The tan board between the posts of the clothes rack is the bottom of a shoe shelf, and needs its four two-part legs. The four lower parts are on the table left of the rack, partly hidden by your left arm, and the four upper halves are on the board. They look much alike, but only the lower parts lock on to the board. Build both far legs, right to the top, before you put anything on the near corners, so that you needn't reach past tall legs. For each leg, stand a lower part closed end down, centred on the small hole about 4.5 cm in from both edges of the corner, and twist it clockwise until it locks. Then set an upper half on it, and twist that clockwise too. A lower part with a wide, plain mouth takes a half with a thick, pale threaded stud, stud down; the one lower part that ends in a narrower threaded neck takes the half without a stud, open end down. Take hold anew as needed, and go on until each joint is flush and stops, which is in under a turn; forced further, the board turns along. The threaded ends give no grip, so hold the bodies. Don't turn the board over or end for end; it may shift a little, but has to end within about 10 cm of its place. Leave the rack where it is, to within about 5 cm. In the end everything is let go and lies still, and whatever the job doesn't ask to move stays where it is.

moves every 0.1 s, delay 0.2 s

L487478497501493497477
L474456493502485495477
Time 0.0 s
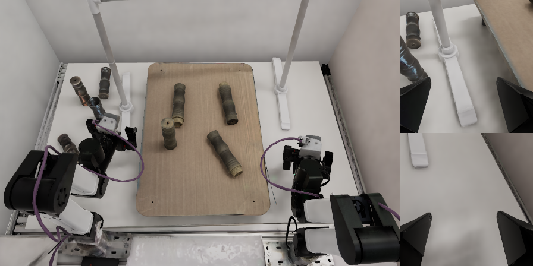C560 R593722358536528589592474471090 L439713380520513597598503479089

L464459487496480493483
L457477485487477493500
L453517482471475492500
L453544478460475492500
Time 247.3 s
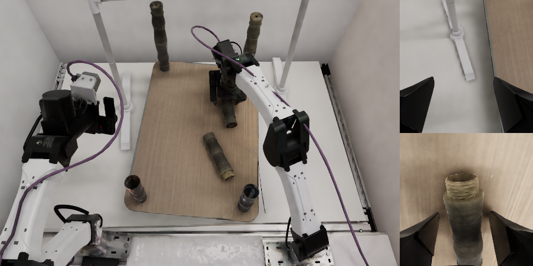C560 R525714406498592539600500506062 L434678368516551584598500481080

R501501501500500499464
R501500501501500499464
R501500501501501499464
R500464501508501503490
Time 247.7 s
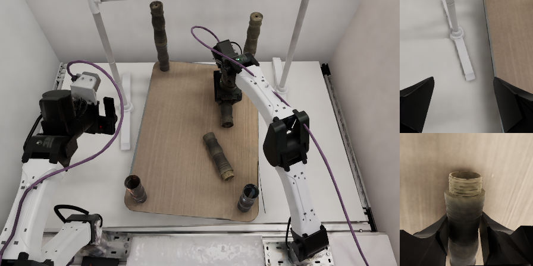C560 R525714405497592539600500507037 L434678368516551584598500481080

R500428501515501507490
R497417495515501511490 L510478491513507502505
R493409490514501515490 L520457481527515505505
R484415474504503522490 L528452476533521507500
R477430458494504528490 L533452479534525509500
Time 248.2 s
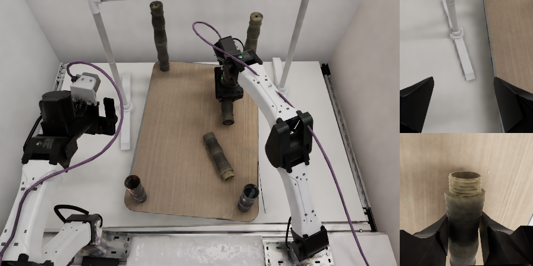C560 R525706405495590543600502507037 L434678367517549585598501480083

R472445449485505531490 L535464486530525510500
R471454442480505531490 L535475489526525511500
R469451442479506532490 L536480488524524511500
R467446445479506533490 L535476486526524511500
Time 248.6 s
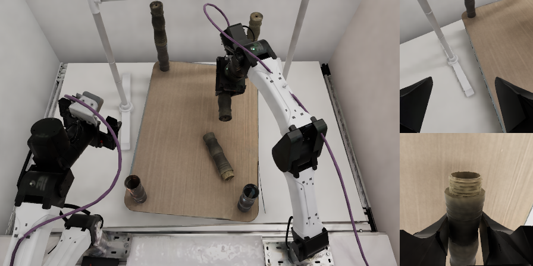C560 R521692398481589542598519505037 L441665358530524592593514466085

R464438450481506534490 L536473485527525511500
R462432453483506535490 L535472484528525511500
R460428457485506536490 L536474485527525511500
R459425458485505537490 L537477485526525511500
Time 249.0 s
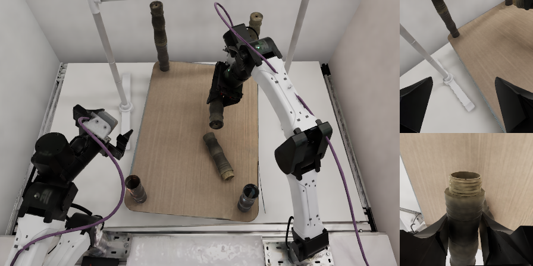C560 R514686384462590522591540492037 L451664354549512587581530450085

R459426458484504537490 L537478484526525511500
R457430460484503537490 L536476482527525510500
R455440462482503535490 L535474480527524509500
R455446465481502533490 L534474478527524509500
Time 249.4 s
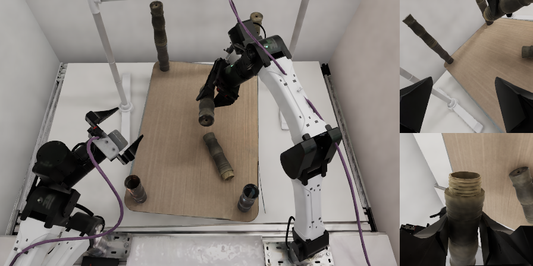C560 R504671374438577511574563476037 L461659349569499573563551441085

R459457472481502529490 L529478480524521508500
R464466479483502525490 L525482484521518507500
R473475485486502519490 L518489490515512505500
R481480488490501514490 L514493494510509504500
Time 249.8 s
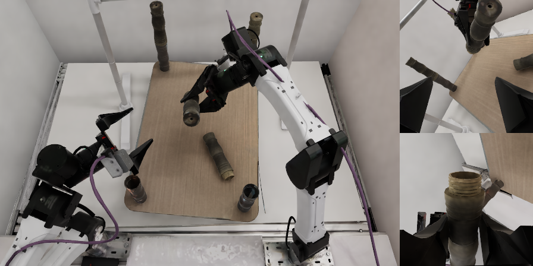C560 R494666366424565501559570460037 L469653343582491557548566442085

R488475490496500512490 L509496497506506503500
R493472491499499510490 L506497499504504502500
R495472490501498509490 L505498500503503501500
R496472489501498509490 L504497501503502501500
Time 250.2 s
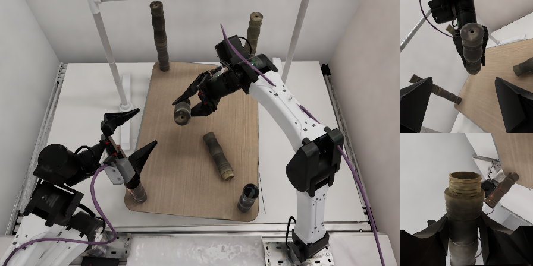C560 R488668364419558496551568448037 L473651340587489548539574445085

R497472489502498508490 L503497501503501500500
R497473489502497508490 L503498501
R498475489502497507490 L503498501
R499481491502498505490 L502499501
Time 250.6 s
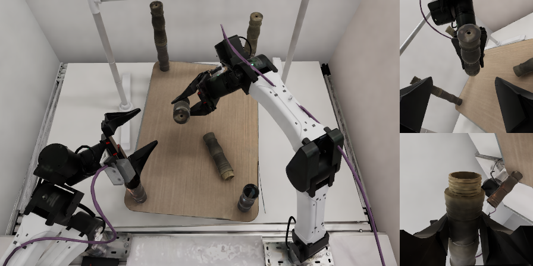C560 R487666364417556496549569447037 L473651340588489546538575446085

R499489496501499503490
R499498499
R500504502
R500506503
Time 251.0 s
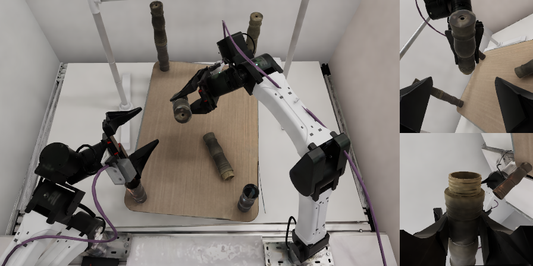C560 R487659361414551495546573450037 L474650341588488546538576447085

R500506502
R500506502
R500506502
R500506502
R500506502
R500506502
R500506502
R500505502 L518494514500498498500
R500505502 L536488529501496496500
R500505502 L547488534500498497500
R500504502 L543484535501496497500
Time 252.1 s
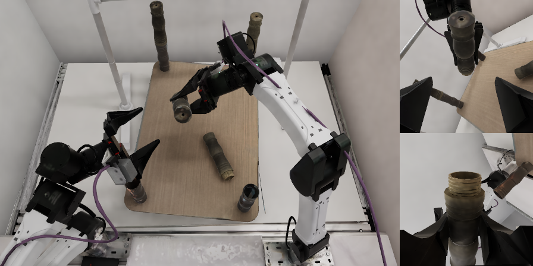C560 R486659361414551495546573449037 L477651341589488544537575445085

R500503501 L527471526506495495500
L518461516509496493500
L514461508509498493500
L510470506507499495500
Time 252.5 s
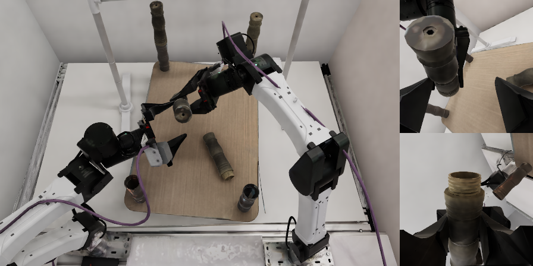C560 R486660362414551495546572449036 L492657350590496544533572439085

L504476505506498496500
L500478504505498496500
L499478503505498496500
L499478503505498496500
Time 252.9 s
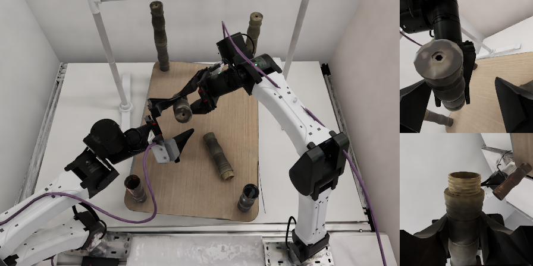C560 R486661362414551495546572449036 L496654351590493543534573441085

L499479503504498496500
L499479503504499497500
L499482502504499497500
L499488501502499498500
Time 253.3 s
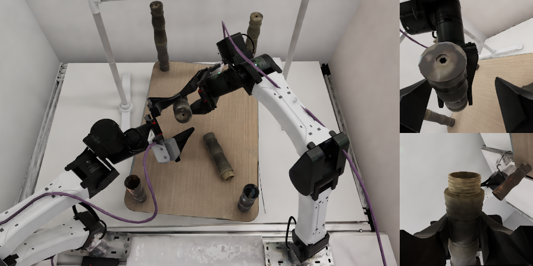C560 R486661362414551495546572449036 L496652352590492543535574442085

L499497501
hold
hold
L500501500500500500460
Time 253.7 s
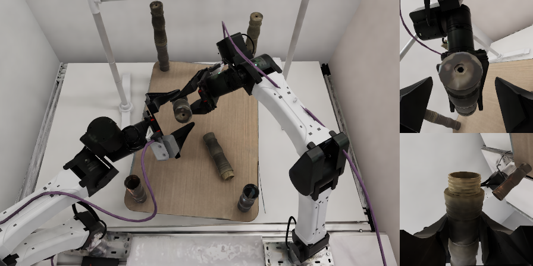C560 R486661362414551495546572449036 L496648352589488544537575445085

L500501500500500500460
L500501500500500500460
L500501500500500500460
L500501500500500500460
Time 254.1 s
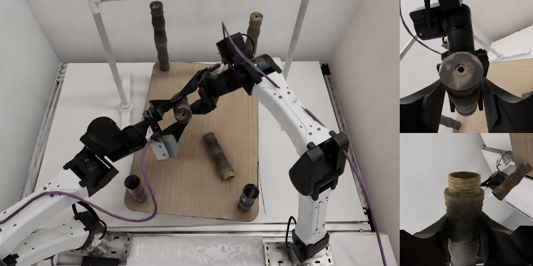C560 R486661362414551495546572449036 L496648352589488544537574445047

L500501500500500500465
L500501500500500500465
L500501500500500500465
hold
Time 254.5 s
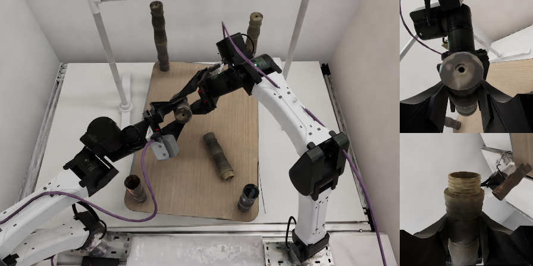C560 R486661362414551495547572449036 L496648352589488544538575445037

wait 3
R500499500500500500540
R500499500500500500540
R500499500500500500540
R500499500500500500508
hold
hold
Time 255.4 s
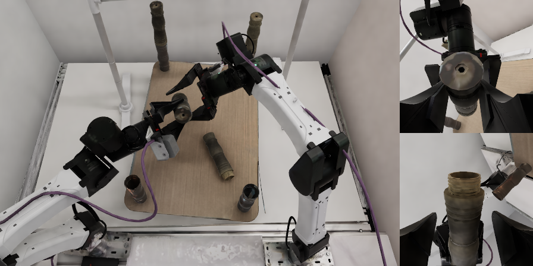C560 R486661362414551495546572449076 L496648352589488544538575445037

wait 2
R520485501503499501500
R539470501506497502500
R558466495513495499488
R571467490520493497488 L500502500
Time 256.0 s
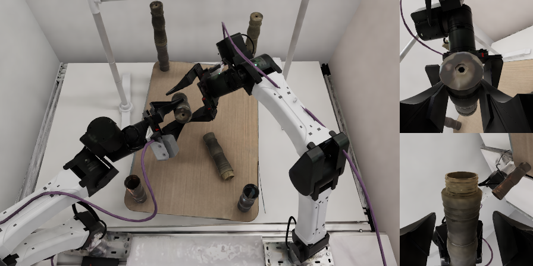C560 R487661361415552494547572448078 L496648352589488544538575445037

R564493484524490492491
R552509478527487488500
R541519479531485487500 L502492499490493495490
R538528484532485485500 L503482499481485489490
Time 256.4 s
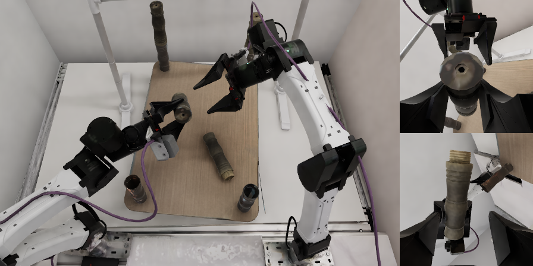C560 R505654363417555500551577461067 L496648352589488544538575445037

R537533490532485485500 L509478493474482486490
R538535497533486484500 L509473491470481484490
R538535501534487485500 L508478493468480485490
R537534503534487485500 L508487494466481487490
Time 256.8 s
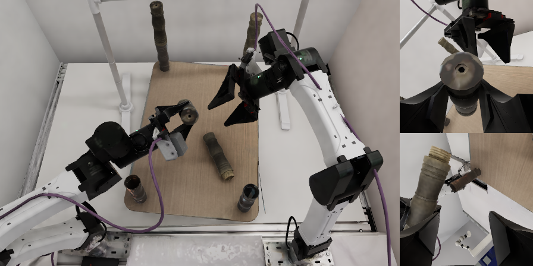C560 R515661355424565503564576487067 L500644348585487551547564438037

R535535504532487485500 L509492493465481488490
R533536507530487486500 L510492490466482488490
R529537508524489487500 L510492488467483488490
R525537508518490489500 L510492487468484488490
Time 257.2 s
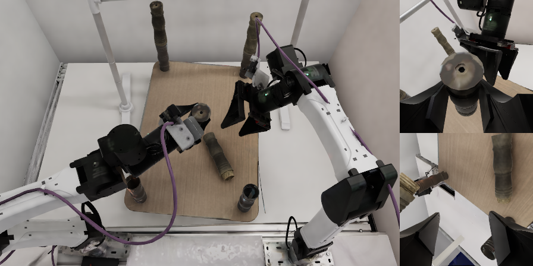C560 R523671353432572509573568510067 L506639344577492563560541431037

R519529509513493491500 L508497489471487491490
R515522508510494494500 L507501490475489494490
R511511508508497496500 L503507492481492498490
R508505507507498498500 L502510493486495501490
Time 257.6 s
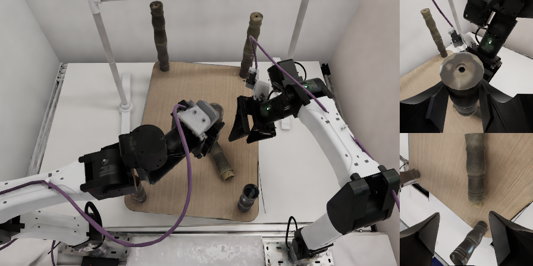C560 R530683351439578512578557526067 L513635338569505573572511431037

R507501507506499499500 L498508496491497502490
R506500506505499499500 L497503498494498501490
R506500505505500499500 L496498499497498500490
R506500505505500499500 L496494499
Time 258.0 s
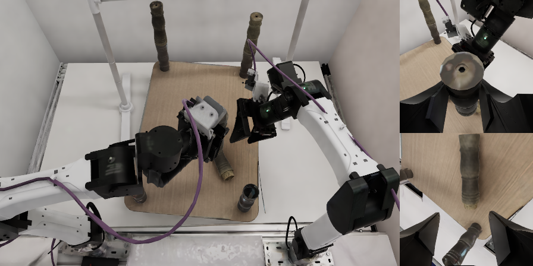C560 R530685352440579513578555529067 L515638336565514574575503434037

R505500504504500500500 L497493499
R504499502 L498493499
R502499501 L498494499
L499497500
